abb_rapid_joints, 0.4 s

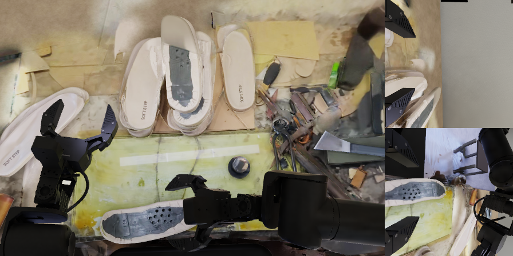R joints -37 -54 71 -143 -38 47 18, 217 53 135, -4 72 -70, 100 6 0, 108. L joints 22 10 8 -134 11 32 -7, 481 230 199, 95 -14 -26, -14 -99 2, 108. Camera 151 -7 1094, 27 0 -96, -2 -100 0
T_ROB_R: MoveAbsJ [-36.9,-54.2,70.6,-142.6,-38.0,46.9,18.2], vmax, fine, tool0;
T_ROB_R: g_MoveTo 107.8;
T_ROB_L: MoveAbsJ [22.4,9.7,7.5,-134.2,11.1,31.5,-7.2], vmax, fine, tool0;
T_ROB_L: g_MoveTo 107.8;

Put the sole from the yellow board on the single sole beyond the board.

T_ROB_R: MoveAbsJ [-37.8,-48.4,74.9,-137.8,-33.3,48.5,19.6], vmax, fine, tool0;
T_ROB_R: g_MoveTo 107.5;
